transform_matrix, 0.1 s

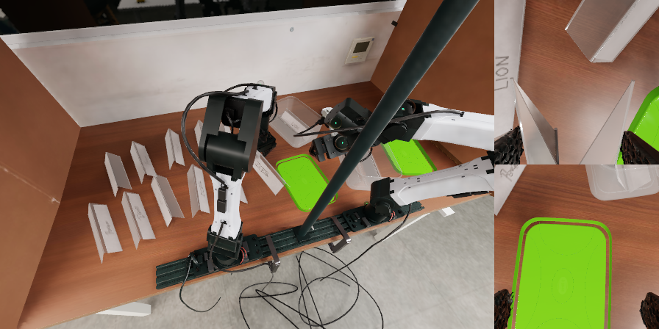R 194 -121 188, 58 6 -82, 13 -99 1, 83. L 277 75 106, -5 4 -100, 29 -96 -5, 61. Camera -168 234 667, 59 -16 -79, -26 -96 0
right matrix: 0.807 0.130 0.576 0.194 0.114 -0.991 0.065 -0.121 0.579 0.014 -0.815 0.188; gripper: 0.083
left matrix: 0.957 0.285 -0.048 0.277 0.287 -0.957 0.037 0.075 -0.035 -0.050 -0.998 0.106; gripper: 0.061

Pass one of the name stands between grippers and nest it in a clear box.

right matrix: 0.787 0.359 0.502 0.183 0.319 -0.933 0.168 -0.096 0.528 0.028 -0.849 0.154; gripper: 0.082
left matrix: 0.869 0.494 -0.012 0.323 0.494 -0.869 0.010 0.069 -0.005 -0.014 -1.000 0.129; gripper: 0.057
